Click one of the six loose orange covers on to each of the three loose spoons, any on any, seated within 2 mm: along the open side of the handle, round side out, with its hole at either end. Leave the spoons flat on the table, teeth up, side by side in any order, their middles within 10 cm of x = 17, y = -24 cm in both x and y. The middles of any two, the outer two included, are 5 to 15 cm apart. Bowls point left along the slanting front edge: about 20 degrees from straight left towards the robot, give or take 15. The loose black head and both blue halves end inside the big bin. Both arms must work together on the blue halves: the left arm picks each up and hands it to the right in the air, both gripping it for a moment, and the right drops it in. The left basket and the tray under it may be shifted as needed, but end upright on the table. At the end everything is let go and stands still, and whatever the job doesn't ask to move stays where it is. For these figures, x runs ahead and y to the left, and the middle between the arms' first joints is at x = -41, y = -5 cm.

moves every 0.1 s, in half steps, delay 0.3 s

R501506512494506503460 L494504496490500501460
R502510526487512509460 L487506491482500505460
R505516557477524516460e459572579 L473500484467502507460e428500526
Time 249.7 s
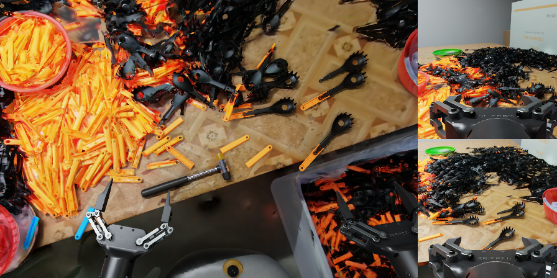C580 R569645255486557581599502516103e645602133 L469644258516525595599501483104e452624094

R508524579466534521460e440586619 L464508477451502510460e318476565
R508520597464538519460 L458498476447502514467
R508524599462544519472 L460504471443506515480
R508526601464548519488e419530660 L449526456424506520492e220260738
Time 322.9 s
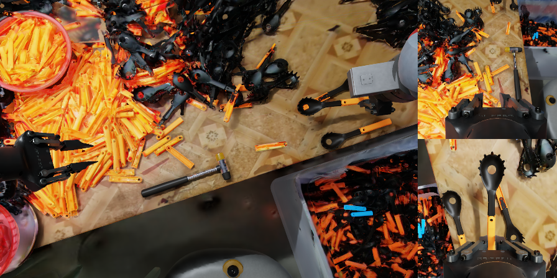C580 R584669301513599510482493598012e592533230 L447644268554582519533500406029e393526183

R505550506
R502538504
R504524502e516532501
R504512504e520524498
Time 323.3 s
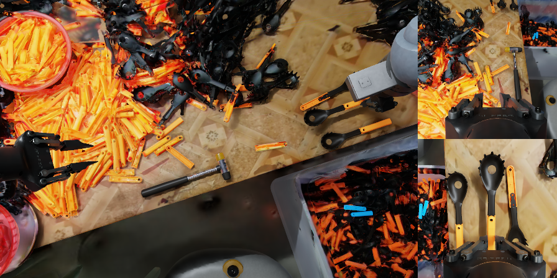C580 R587677302516599505467500594012e591542232 L447644268554582519533500406029e393526183

R500512502
R500508502500500500514
R502502502500500500511
R500500500500500500508
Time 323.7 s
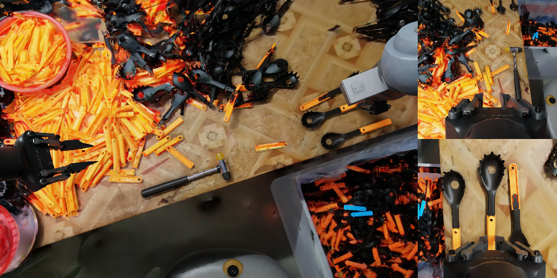C580 R587682303516599506467500594012e592548233 L447644268554582519533500406029e393526183

R500500502
Re508506499
Re508506499
hold
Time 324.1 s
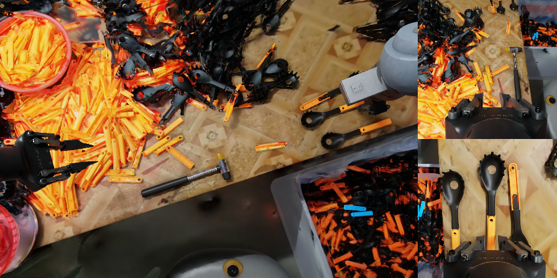C580 R587683303516599505467500594022e592549233 L447644268554582519533500406029e393526183

R504502500
R504500500
hold
R502490500
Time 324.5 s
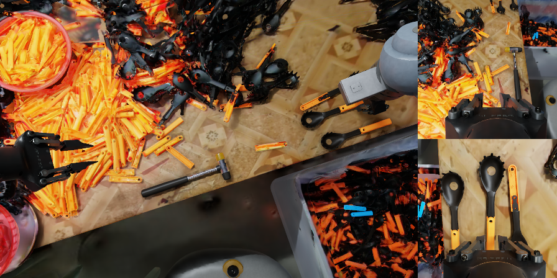C580 R587683303516599505467500594022e593549233 L447644268554582519533500406029e393526183

R502478500
R488454495500502502500
R473436488500502506500
R440440473499506514500e534456483
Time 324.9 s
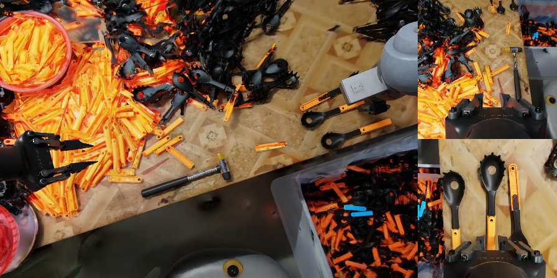C580 R587682303516599505467500594022e594548232 L447644268554582519533500406029e393526183

R419452457497508518500e538466481
R398476441494508522500
R389488441494508522500
R389498437492508519500
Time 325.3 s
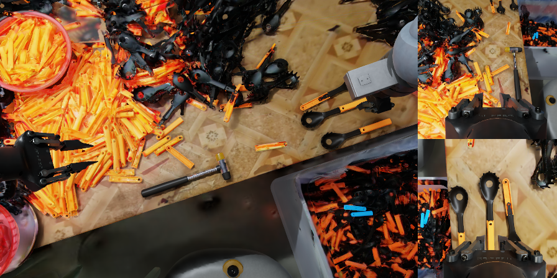C580 R580671299510599504471499596022e598540230 L447644268554582519533500406029e393526183

R389498439494508520500
R398510443494508520500e516522499
R406520446492508519500e516536501
R435528459493506513500
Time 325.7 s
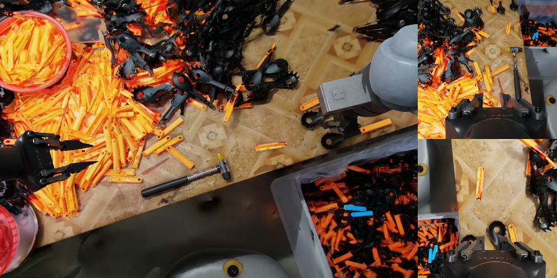C580 R557668288495600500478499598022e601538228 L447644268554582519533500406029e393526183

R458526472497504508500
R483516489
R493506491
hold
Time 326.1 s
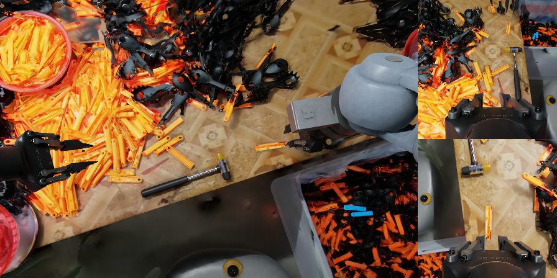C580 R541672279484599498483500599022e603543229 L447644268554582519533500406029e393526183

hold
R500506500
R500514500
R498530500
R494542500
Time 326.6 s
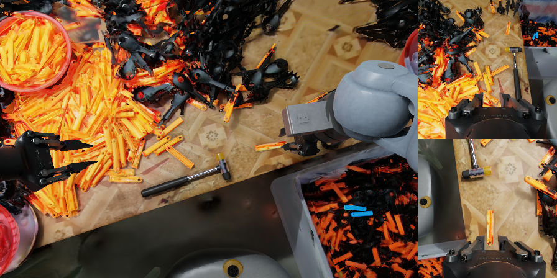C580 R540673278483598497484500599022e603544229 L447644268554582519533500406029e393526183

R496540498
R496534500
R498522504
R498516502
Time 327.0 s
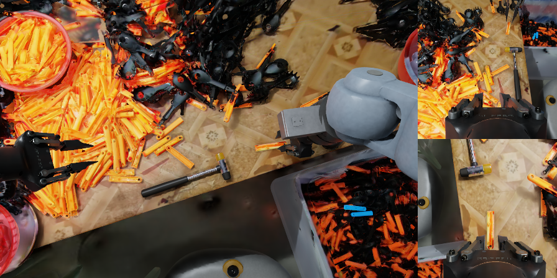C580 R539679277483598497484500599022e602548230 L447644268554582519533500406029e393526183

R500512502
R498512500
R500508500500500500479
R500502502500500500479e506510498
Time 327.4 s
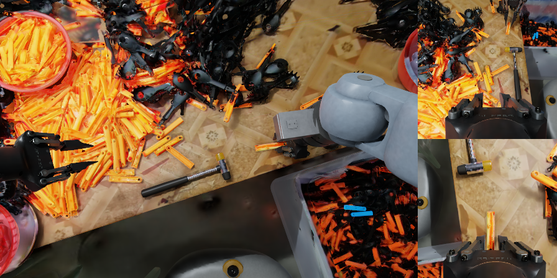C580 R538684278483598497484500599022e600551231 L447644268554582519533500406029e393526183

R500500502500500500488
R502500502500500500489
R504502502500500500489
hold
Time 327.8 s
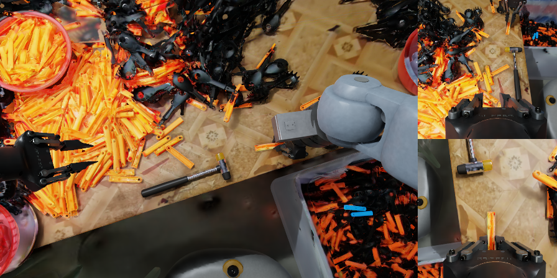C580 R538685277483598497484500599012e600552231 L447644268554582519533500406029e393526183

hold
R502490500
R502478500
R507450509500496500490
R515430513500494500490
R543432538502486500490
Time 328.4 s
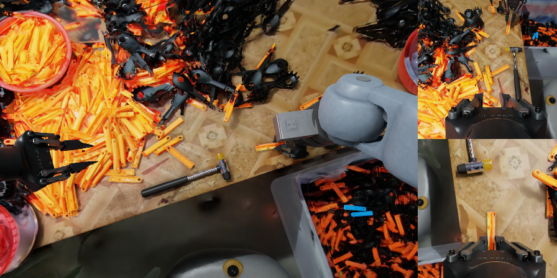C580 R538684278483598497484500599012e601552230 L447644268554582519533500406029e393526183

R564446551502480500490
R590474574502480498490
R600492582502478498490
R598516580502480498490
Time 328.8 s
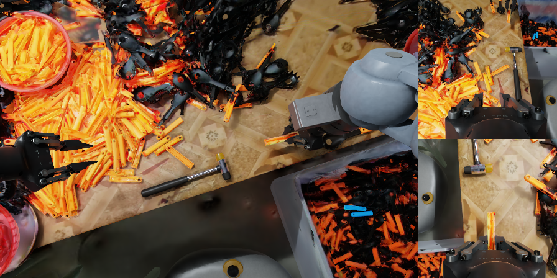C580 R544672281482598495476501597012e603546229 L447644268554582519533500406029e393526183

R590526576502482498490e485564511
R566528554502488498490e485560509
R541524538502494500490
R515512517
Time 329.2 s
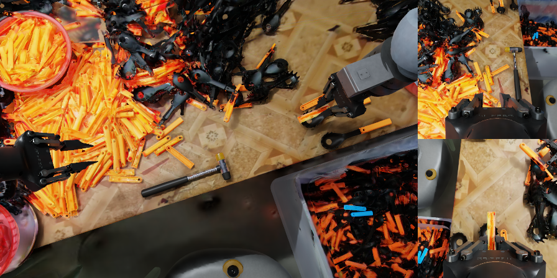C580 R562671296484598492459501591012e603549230 L447644268554582519533500406029e393526183

R505502508
R500498504
hold
hold
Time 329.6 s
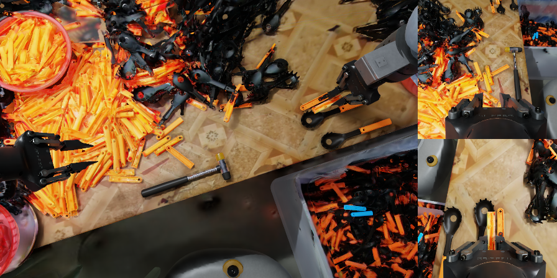C580 R569675302484598492455500589012e600557231 L447644268554582519533500406029e393526183

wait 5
R494502503
R489504507
R481510512500502500490
R479516516
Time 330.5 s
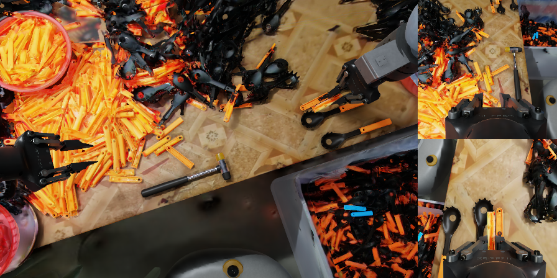C580 R569675302484598492455500589012e600558231 L447644268554582519533500406029e393526183

R485524513
R493528509
R500522504
R500514502
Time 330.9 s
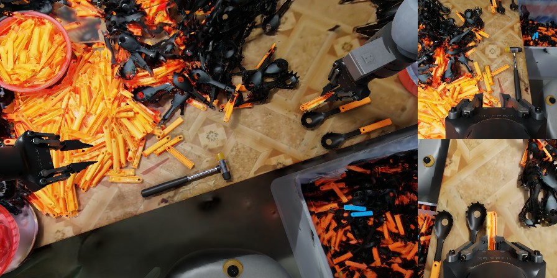C580 R565678304484598492455500589012e595561232 L447644268554582519533500406029e393526183

R500508502
R500510502
R500512500e502518496
R500512498e504518496
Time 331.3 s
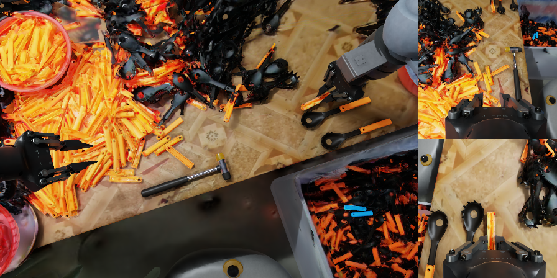C580 R565682305485598492455500589012e593565233 L447644268554582519533500406029e393526183

R500508498
R502506498
R502500498
R502496500
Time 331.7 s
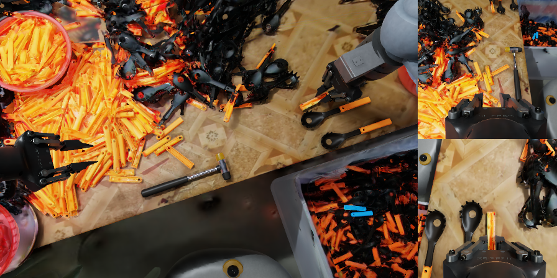C580 R565683306484598492455500589012e593567232 L447644268554582519533500406029e393526183

R505482508
R506468519
R506456531
R507452537
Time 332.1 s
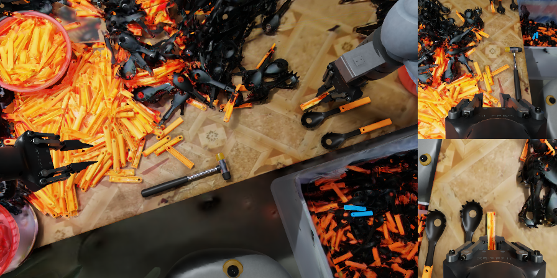C580 R565683305484598492455500589012e593568232 L447644268554582519533500406029e393526183

R508462531
R506474525
R503488510
R500496506
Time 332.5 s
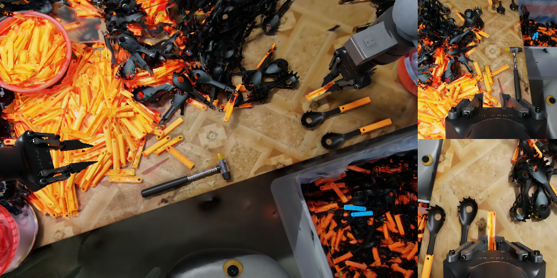C580 R566675310485598491455501589012e589567233 L447644268554582519533500406029e393526183

hold
hold
hold
hold
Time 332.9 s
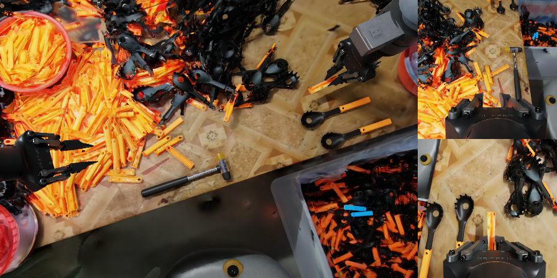C580 R567673312485598492455500590012e588568234 L447644268554582519533500406029e393526183

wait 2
R500500496502510500490
R503500492504520498490
R510498479508534497490
R506498470512548495490
R505498458512552497490
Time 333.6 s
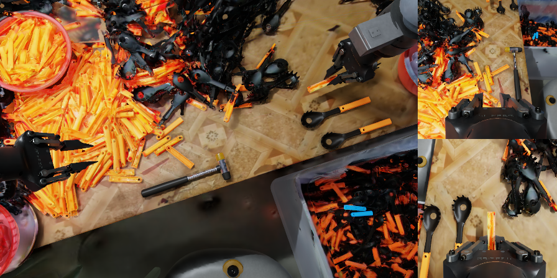C580 R567673313484599495461499592012e591565233 L447644268554582519533500406029e393526183

R495496457512554499490
R499494460512556503490
R499490464514556505490
R505490468511556507490
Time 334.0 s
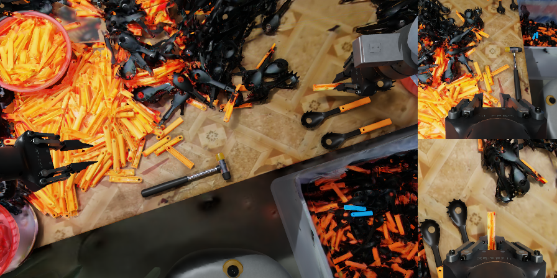C580 R571672310488599509493490599012e607555228 L447644268554582519533500406029e393526183

R501492468511556509490
R504494472511558511490
R512490477509556509490
R517488483507558511490e517484485
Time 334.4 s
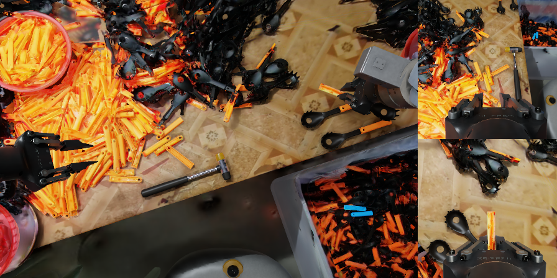C580 R572670304492596525543480588012e622554220 L447644268554582519533500406029e393526183

R515490487507558513490
R512490495507558515490
R508494495503558516490
R510496501501558516490e498500502
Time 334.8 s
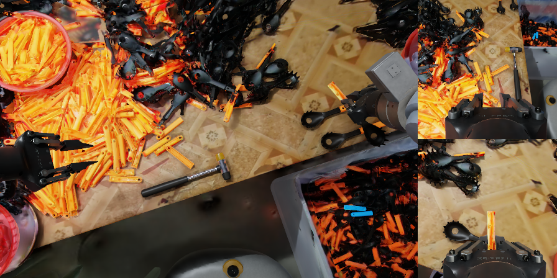C580 R574669301497594534575480563012e625549217 L447644268554582519533500406029e393526183

R509496507501558518490e494496505
R517496515501558514490
R516500519499560514490
R514508521495560514490
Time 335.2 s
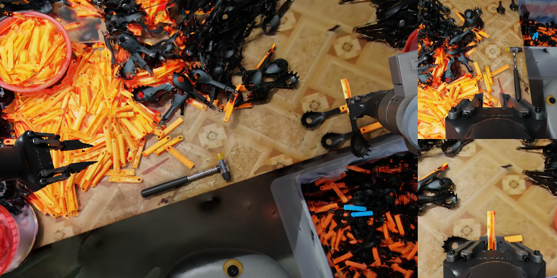C580 R576667301502593536598491517012e627552216 L447644268554582519533500406029e393526183

R516508527495560514490
R517508532493560511490
R519510532491562511490e475568516
R519508538491562509490e467580515
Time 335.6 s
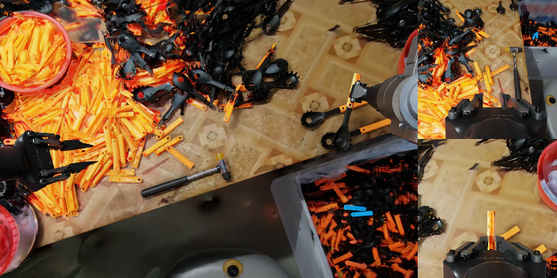C580 R579668304507594532596502472012e624556218 L447644268554582519533500406029e393526183

R517514534489564509490
R515512537492562505490
R519510540492562501490e417552531
R519524532492554501490e414556525
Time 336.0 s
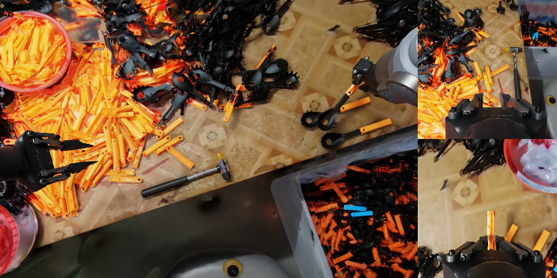C580 R581670311512597521573505432012e616567222 L447644268554582519533500406029e393526183

R516536523492544503490
R519546510494524502490
R516548505498510500490
R510538499e474538496
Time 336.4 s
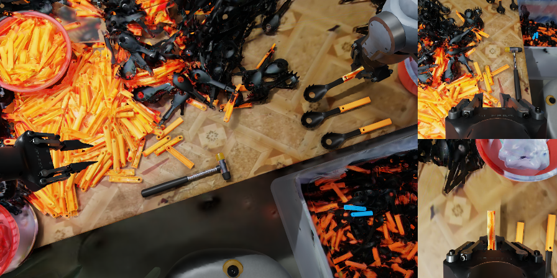C580 R582673318516598509541502409012e601577228 L447644268554582519533500406029e393526183

R504524498e482534495
R496516498
R500512498
R502506500500500498514
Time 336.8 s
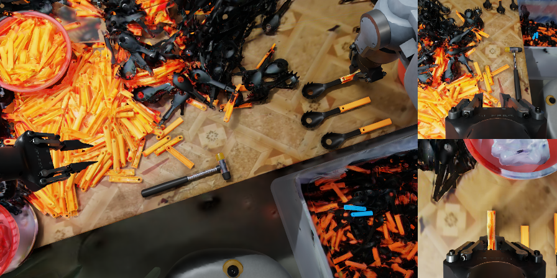C580 R585681319517598507534500406012e591583230 L447644268554582519533500406029e393526183

R502502500500500498511
R500500500500500500508e498514496
Re500514496
R494504496
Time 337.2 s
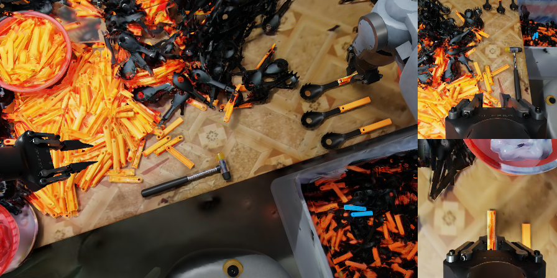C580 R584683319516598506534500406017e590585229 L447644268554582519533500406029e393526183

R500500498
hold
R502486500
R502474500
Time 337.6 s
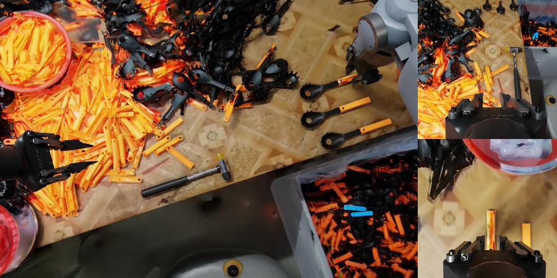C580 R584683319516598506533501406022e590586229 L447644268554582519533500406029e393526183

R511444507
R519420512
R540404521502498500539
R552402526502498500539
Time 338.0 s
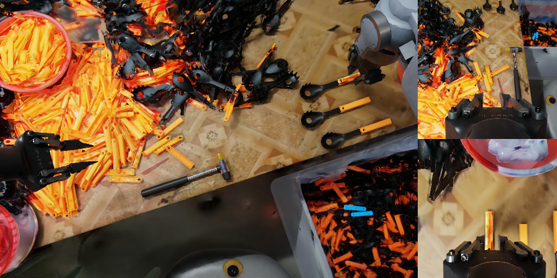C580 R585680318516598505533500406022e592585229 L447644268554582519533500406029e393526183

R548426522502500500528e510472505
R537450515500500500509e504484502
R516480503
R506490502
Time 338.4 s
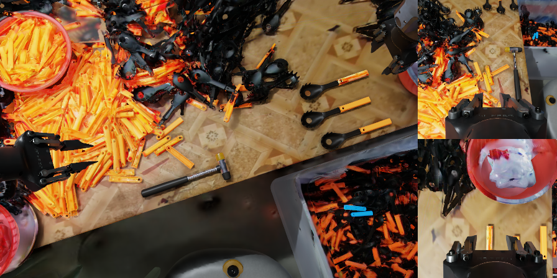C580 R593663322516598506534500406055e597578229 L447644268554582519533500406029e393526183

hold
hold
hold
hold
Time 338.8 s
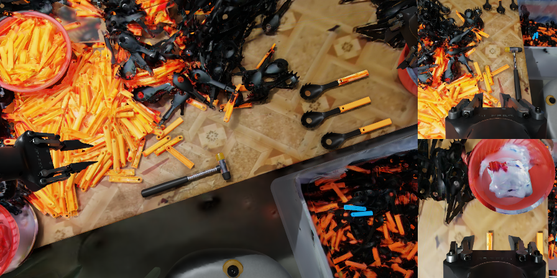C580 R596659323516599506534500406059e597576230 L447644268554582519533500406029e393526183

hold
hold
hold
hold
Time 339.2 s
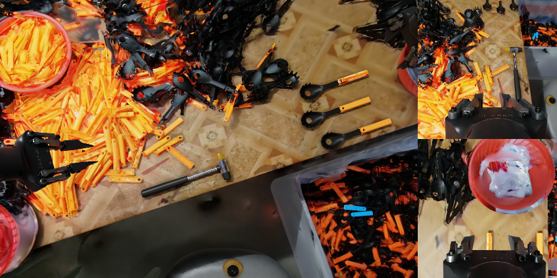C580 R596658323516599506534500406059e597576230 L447644268554582519533500406029e393526183

hold
hold
hold
hold
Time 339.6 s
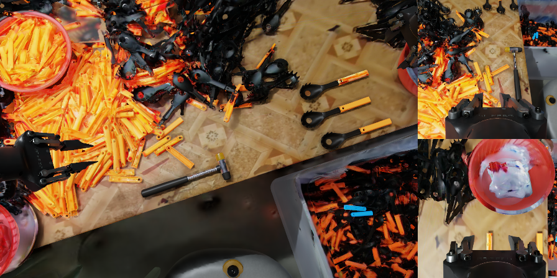C580 R596658323516599506534500406059e597576230 L447644268554582519533500406029e393526183

hold
hold
hold
hold
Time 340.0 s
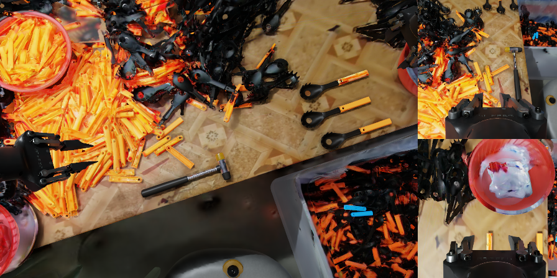C580 R596658323516599506534500406059e597576230 L447644268554582519533500406029e393526183

done
